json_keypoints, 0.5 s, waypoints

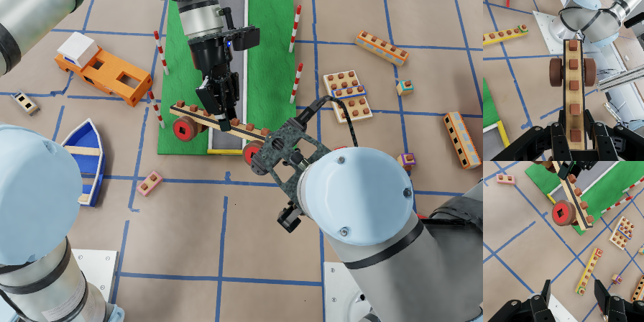R 190 -152 340, 34 -5 -94, 70 -65 29, 62. L 349 -9 259, -70 -27 -66, -71 38 59, 32. Camera -4 -44 900, 39 1 -92, 5 -100 1
{"right": {"points": [149.8, -145.6, 453.4, 161.4, -125.2, 328.8, 218.7, -178.4, 352.2]}, "left": {"points": [432.9, 23.2, 338.5, 330.4, 0.5, 274.8, 367.1, -19.3, 243.9]}}

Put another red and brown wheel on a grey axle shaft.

{"right": {"points": [172.1, -174.2, 426.9, 182.3, -148.6, 303.1, 235.9, -207.7, 322.5]}, "left": {"points": [445.1, 15.6, 332.8, 356.4, -3.7, 253.8, 370.4, -13.0, 242.8]}}
